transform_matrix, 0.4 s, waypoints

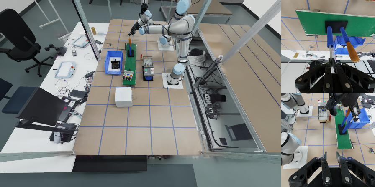R 395 -347 363, 1 43 -90, 100 -3 0, 37. L 568 -106 320, 70 6 -71, -8 100 1, 11. Camera 461 1142 1032, -4 -49 -87, -100 0 5
right matrix: 0.028 1.000 0.010 0.395 0.902 -0.030 0.431 -0.347 0.431 -0.003 -0.902 0.363; gripper: 0.037
left matrix: -0.711 -0.080 0.699 0.568 -0.052 0.997 0.062 -0.106 -0.702 0.008 -0.712 0.320; gripper: 0.011

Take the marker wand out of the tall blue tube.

right matrix: 0.029 1.000 0.010 0.395 0.902 -0.030 0.432 -0.347 0.432 -0.003 -0.902 0.363; gripper: 0.036
left matrix: -0.715 -0.097 0.692 0.565 -0.079 0.995 0.058 -0.106 -0.694 -0.014 -0.719 0.476; gripper: 0.000
